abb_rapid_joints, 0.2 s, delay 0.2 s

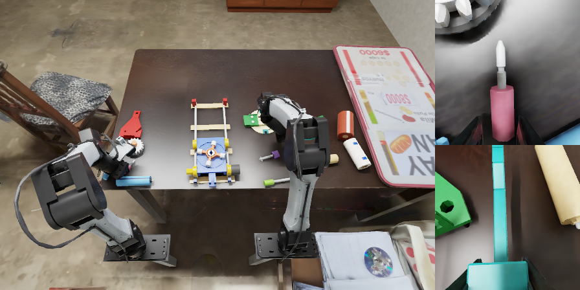R joints 6 123 91 -64 45 98, 395 -330 77, 0 -71 -71, -100 0 0, 30. L joints 26 95 50 -37 12 54, 279 346 22, 22 -13 -97, -49 -87 0, 28. Camera -98 -2 843, 51 -2 -86, -2 -100 2
T_ROB_R: MoveAbsJ [6.0,123.0,91.5,-64.1,45.0,98.1], vmax, fine, tool0;
T_ROB_R: g_MoveTo 29.6;
T_ROB_L: MoveAbsJ [25.9,94.6,50.0,-37.1,11.9,54.5], vmax, fine, tool0;
T_ROB_L: g_MoveTo 27.7;

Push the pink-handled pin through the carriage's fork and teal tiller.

T_ROB_R: g_MoveTo 0.0;
T_ROB_L: MoveAbsJ [24.7,95.5,49.8,-35.6,12.1,53.1], vmax, fine, tool0;
T_ROB_L: g_MoveTo 26.6;
